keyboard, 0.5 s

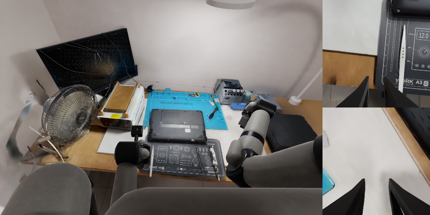R 428 628 471, 27 90 34, 79 0 -61, 31. L -92 615 320, -1 90 44, 100 1 0, 19. Base. Camera 690, 0 72 70, 100 0 0

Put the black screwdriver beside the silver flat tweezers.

B 13 10 0.1
